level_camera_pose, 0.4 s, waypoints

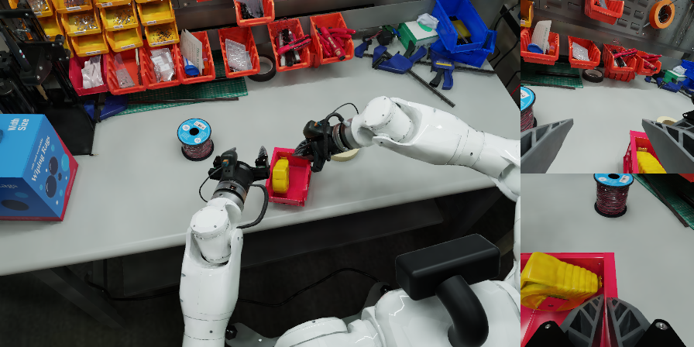R 91 979 654, -67 72 19, 21 -6 98, 2. L -36 908 617, 22 31 92, 96 -25 -15, 67. Camera 1072, -1 85 52, 100 1 0
R523745413433572519521494598002 L491727404522531592596475485067

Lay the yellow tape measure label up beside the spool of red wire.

R519741420445581518520492598000 L496730399531537588593469481058
